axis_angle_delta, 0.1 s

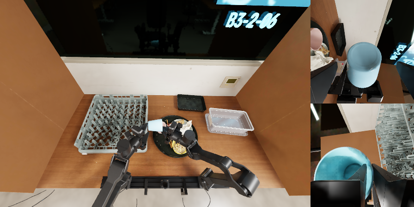R 270 34 231, 53 85 0, -10 7 -99, 6. L 238 112 269, 82 -56 -9, 14 6 99, 86. Camera -77 79 901, 63 -2 -78, 0 -100 2

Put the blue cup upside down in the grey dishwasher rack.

right rotation: -0.54 0.74 -0.40 0.1; gripper: 0.0
left position: 0.9 -0.8 -0.1; rotation: 0.60 0.28 -0.75 0.9
